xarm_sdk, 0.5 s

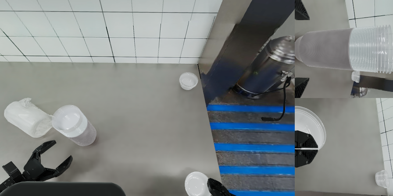R 200 -358 78, 70 48 -52, 43 -87 -23, 4. L 281 271 99, 83 -49 -26, -51 -86 0, 108. Camera 138 -100 793, 52 5 -85, 9 -100 0
right.set_servo_cartesian([199.9, -357.6, 78.4, -156.5, -55.5, 6.6])
right.set_gripper_position(35)
left.set_servo_cartesian([281.3, 271.1, 99.2, -179.8, -75.1, -30.7])
left.set_gripper_position(849)

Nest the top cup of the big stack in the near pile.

right.set_servo_cartesian([201.2, -358.1, 76.6, -156.5, -55.8, 6.4])
right.set_gripper_position(139)
left.set_gripper_position(850)
